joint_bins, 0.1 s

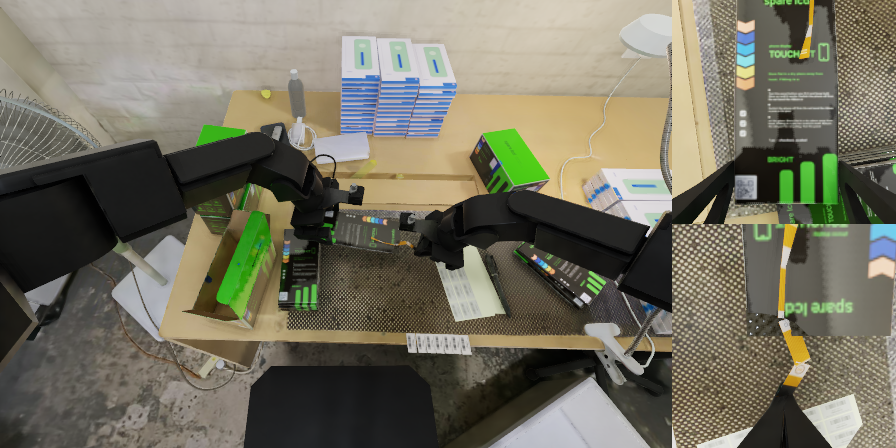R joints -37 41 72 -84 -37 33 42, 474 -158 73, 7 36 -93, 98 -17 0, 0. L joints 52 -22 -80 68 37 -48 -39, 524 29 106, -6 -40 -91, -99 17 -1, 78. Torso joints 12. Base. Camera 217 23 647, 50 -1 -87, 0 -100 1

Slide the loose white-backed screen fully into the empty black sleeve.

128 125 128 128 128 127 130 0 128 128 128 128 128 128 128 153 128 128 128 128
